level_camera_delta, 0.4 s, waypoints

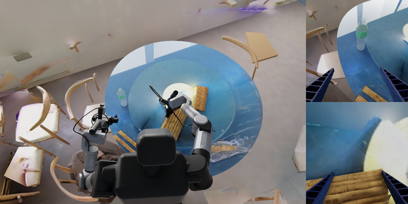R 118 1322 685, -22 94 25, 49 -12 86, 103. L -325 1118 553, 7 56 83, 100 0 -8, 103. Camera 1348, -1 86 50, 100 1 0

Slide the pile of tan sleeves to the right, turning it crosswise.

R525500495497510501501 L500499500500500500500
